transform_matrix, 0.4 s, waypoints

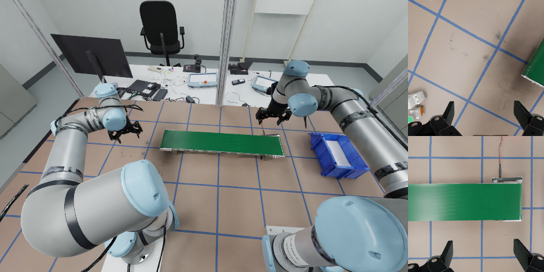R 518 -223 329, 10 -1 -100, 1 -100 1, 88. L 431 484 234, -3 2 -100, 47 -88 -3, 89. Camera -69 71 933, 62 3 -78, 7 -100 2
right matrix: 0.995 0.010 0.096 0.518 0.010 -1.000 -0.006 -0.223 0.096 0.007 -0.995 0.329; gripper: 0.088
left matrix: 0.884 0.466 -0.029 0.431 0.467 -0.884 0.021 0.484 -0.016 -0.032 -0.999 0.234; gripper: 0.089

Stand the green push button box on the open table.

left matrix: 0.869 0.495 -0.020 0.303 0.495 -0.869 0.002 0.603 -0.017 -0.012 -1.000 0.162
